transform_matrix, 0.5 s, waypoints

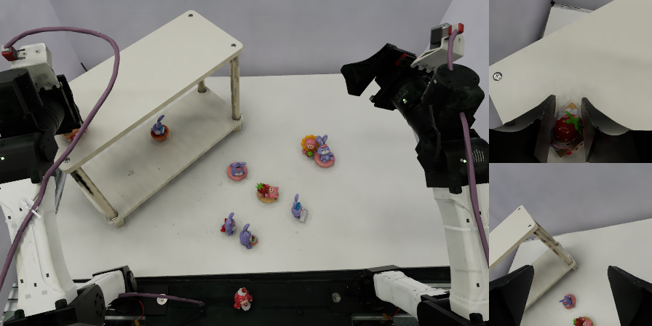R 325 -224 457, 96 26 -12, 18 -87 -46, 83. L 301 372 388, 88 20 -43, 22 -98 0, 30. Camera -165 9 952, 51 0 -86, -1 -100 0
right matrix: 0.220 0.177 0.959 0.325 -0.418 -0.872 0.256 -0.224 0.882 -0.457 -0.118 0.457; gripper: 0.083
left matrix: 0.424 0.218 0.879 0.301 0.096 -0.976 0.196 0.372 0.901 0.001 -0.434 0.388; gripper: 0.030

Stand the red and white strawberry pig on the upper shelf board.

right matrix: 0.219 0.177 0.960 0.325 -0.418 -0.872 0.256 -0.224 0.882 -0.457 -0.117 0.458
left matrix: 0.423 0.221 0.879 0.301 0.099 -0.975 0.198 0.372 0.901 0.003 -0.434 0.389; gripper: 0.064
